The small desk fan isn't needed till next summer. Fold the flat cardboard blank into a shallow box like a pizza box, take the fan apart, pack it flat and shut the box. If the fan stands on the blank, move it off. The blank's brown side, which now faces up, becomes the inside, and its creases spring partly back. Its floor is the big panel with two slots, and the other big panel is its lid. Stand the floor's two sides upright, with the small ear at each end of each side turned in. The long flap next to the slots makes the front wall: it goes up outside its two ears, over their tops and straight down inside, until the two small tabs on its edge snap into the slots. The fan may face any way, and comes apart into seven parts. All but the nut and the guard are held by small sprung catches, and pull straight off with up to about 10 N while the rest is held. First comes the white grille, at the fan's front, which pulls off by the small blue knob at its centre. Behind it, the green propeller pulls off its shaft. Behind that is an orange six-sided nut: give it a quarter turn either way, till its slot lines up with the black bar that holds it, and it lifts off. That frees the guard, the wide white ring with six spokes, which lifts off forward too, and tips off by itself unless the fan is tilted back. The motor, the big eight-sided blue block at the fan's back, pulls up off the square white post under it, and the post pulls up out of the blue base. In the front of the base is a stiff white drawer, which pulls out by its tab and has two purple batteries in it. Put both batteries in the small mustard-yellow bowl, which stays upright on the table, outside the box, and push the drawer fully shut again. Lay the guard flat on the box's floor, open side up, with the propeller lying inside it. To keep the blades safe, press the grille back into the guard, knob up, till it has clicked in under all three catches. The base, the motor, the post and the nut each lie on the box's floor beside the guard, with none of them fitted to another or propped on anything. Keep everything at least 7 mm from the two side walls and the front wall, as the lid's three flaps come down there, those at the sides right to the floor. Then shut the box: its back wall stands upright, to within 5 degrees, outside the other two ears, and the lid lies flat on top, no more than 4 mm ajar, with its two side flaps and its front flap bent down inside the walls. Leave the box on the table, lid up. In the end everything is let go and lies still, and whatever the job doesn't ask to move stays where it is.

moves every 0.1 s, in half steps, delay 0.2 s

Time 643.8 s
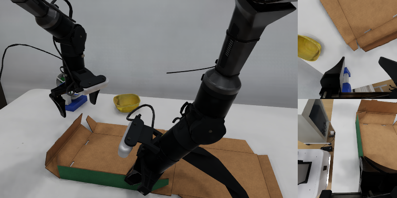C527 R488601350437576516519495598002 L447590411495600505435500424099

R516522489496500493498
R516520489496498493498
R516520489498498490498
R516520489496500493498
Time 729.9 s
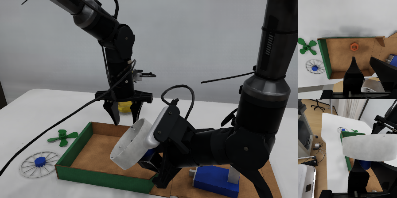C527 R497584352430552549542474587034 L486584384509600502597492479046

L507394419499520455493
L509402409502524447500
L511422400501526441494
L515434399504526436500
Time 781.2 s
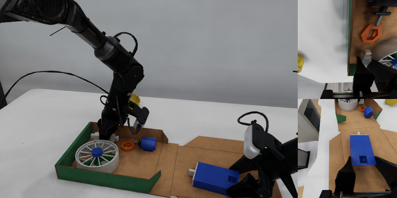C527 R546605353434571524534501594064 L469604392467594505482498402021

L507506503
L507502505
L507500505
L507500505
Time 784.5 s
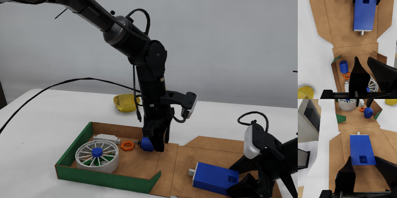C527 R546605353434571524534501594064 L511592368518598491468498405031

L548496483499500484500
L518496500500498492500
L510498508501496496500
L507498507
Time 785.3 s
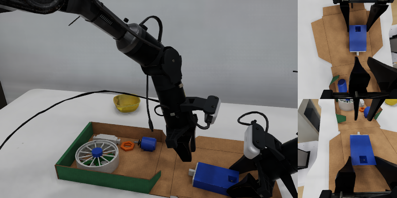C527 R546605353434571524534501594064 L524592361531594487464499407031

hold
hold
L497526505
L495554507500496498500
L499560504
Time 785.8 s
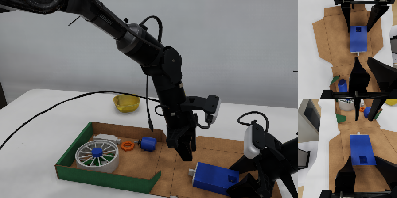C527 R546605353434571524534501594064 L525592361531594488465499406031

L498556498
L499542494
L500532492
L500526492
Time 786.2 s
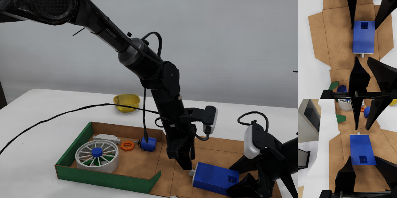C527 R546605353434571524534501594064 L525601362533594489468500405031

L502522491
L501514494
L501508494
L503502493
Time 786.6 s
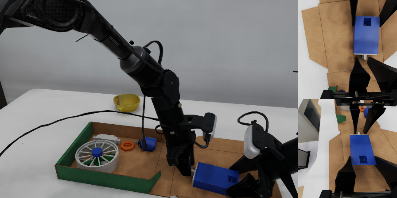C527 R546605353434571524534501594064 L525605362533594488469499405031

L503500493
L503500493
L503500493
L503500495
L501500496
hold
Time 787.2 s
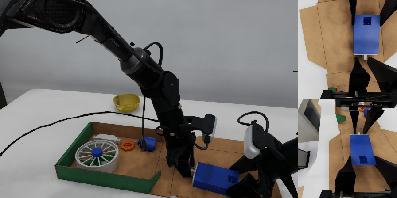C527 R546605353434571524534501594064 L525605362532594488468499405031

hold
L500502498500500502468
L500502500500500502468
L500500500500500500484
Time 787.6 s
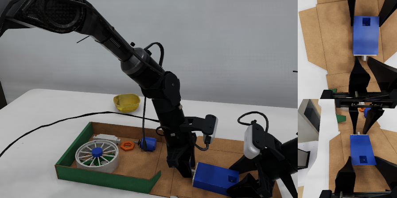C527 R546605353434571524534501594064 L526605361532594488467500406024

L498500502500500500494
L498500502500500500494
L498500502500500500494
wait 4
L491502504
L481502508
L472502512
L465502511
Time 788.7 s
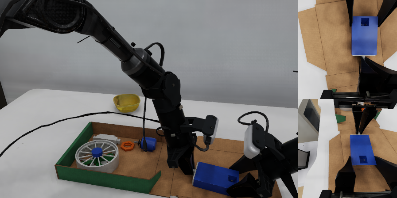C527 R547605353434571524535501594064 L526605361532594488467499406006

L454502515
L447502519
L443502519
L443502519
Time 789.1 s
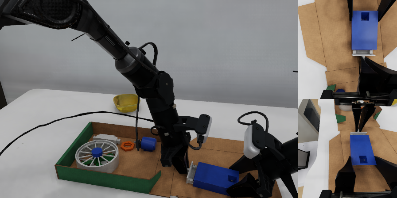C527 R546605353434571524534501594064 L521605362533594488467499406006

L443502519
L443502519
L458502514
L473500507
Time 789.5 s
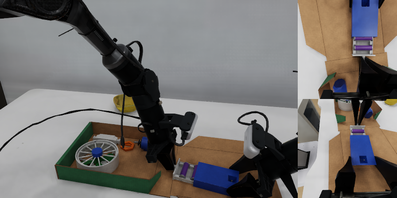C527 R546605353434571524535501594064 L514605365533594488466499406007

L486500503
L488500502
L488500502
L490500502
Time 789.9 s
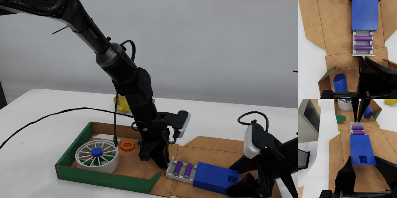C527 R546605353434571524535501594064 L511605366533594487466499406007

L492500502
L494500501
L496500501
hold
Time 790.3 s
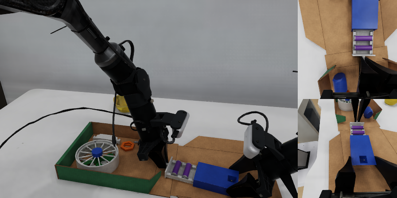C527 R546605353434571524534501594064 L510605367533594488466499406007

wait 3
L500500500500500500514
L500500500500500500514
L500500500500500500511
L506498499
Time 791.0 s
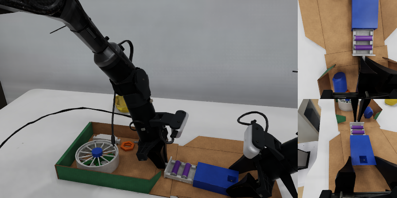C527 R546605353434571524534501594064 L509605367533594488467499406014

L507496496
L507496496
L506498497
L506498497
L506498499
L506478499500494500500
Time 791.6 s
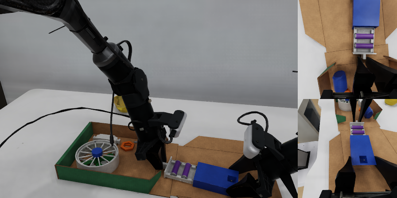C527 R546605353434571524534501594064 L508606367532594488467499405020

L504458501498484502500
L508456498495462505500
L509462496490442510500
L517476491488430513500
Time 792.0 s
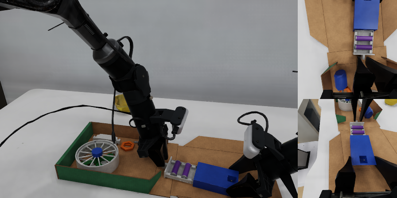C527 R546605353434571524534501594064 L510602368533594490472500404020

L520482490486424513500
L528482488488424513500
L532482488488422513500
L530486488488422513500
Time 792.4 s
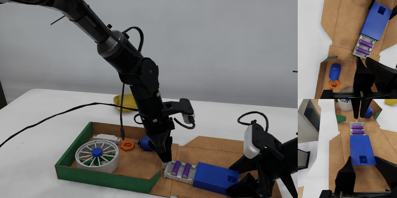C527 R546605353434571524534501594064 L513598366529596497508494401020

L524494489489422514500
L517502491487422517500
L515506491487422517500
L515506491487422517500
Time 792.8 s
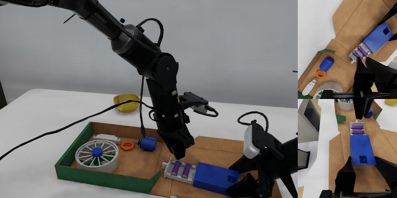C527 R546605353434571524534501594064 L519594364523597503549491413020

L514504489487424517500
L516504489487424517500
L514504489487424517500
L506506491490446512500
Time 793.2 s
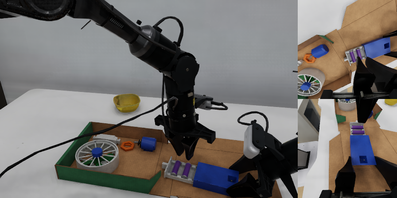C527 R546605353434571524534501594064 L523594363514599504581491442020

L497508494494472509500
L491510498497490507500
L494510499
L494508501
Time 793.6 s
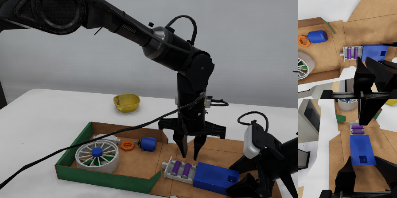C527 R546605353434571524534501594064 L525593362508600503594494466020

L496508501
L496508501
L496504501
hold
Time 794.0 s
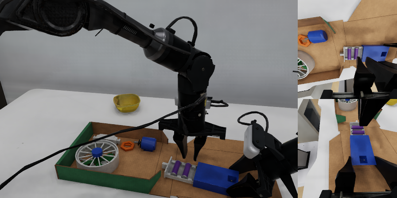C527 R546605353434571524534501594064 L525594362507600503594494467020

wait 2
L492518500497500505500
L485534497494500511500
L487544498494500511500
L492546500496500509500
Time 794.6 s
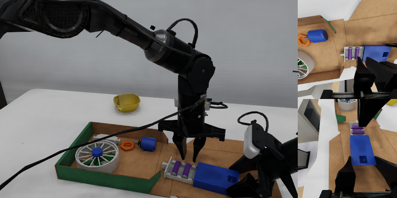C527 R546605353434571524534501594064 L524596361505600502594496467020

L496538503
L499528506
L502522508
L502518508
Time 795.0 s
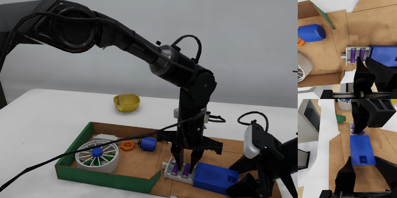C527 R546605353434571524534501594064 L523603360499600500594501467020

L502512508
L504506507
L502502508
L502502508
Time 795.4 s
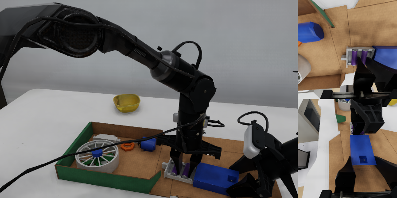C527 R546605353434571524534501594064 L522605360499600499594501467020

L502502508
L502502508
L501502506
L501502504
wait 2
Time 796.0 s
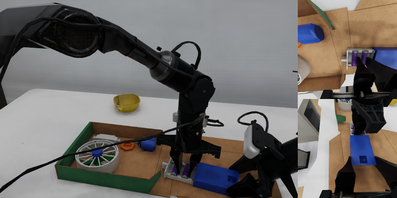C527 R546605353434571524534501594064 L523605361499600500595500467020

hold
L500500498500500500480
L500500498500500500480
L496502499500500500488
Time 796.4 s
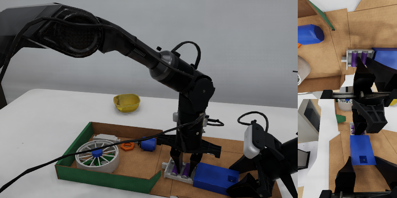C527 R546605353434571524534501594064 L523605361500600500595500467016

L496502499500500500488
L496500499500500502488
L496500499
L496500499
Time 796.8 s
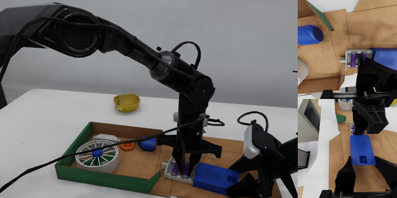C527 R546605353434571524534501594064 L523606361501600500595499467013

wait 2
L498474500501500496490
L500448500504500489490
L497426505507500484490
L498412513509500482490
L497418537511500482490
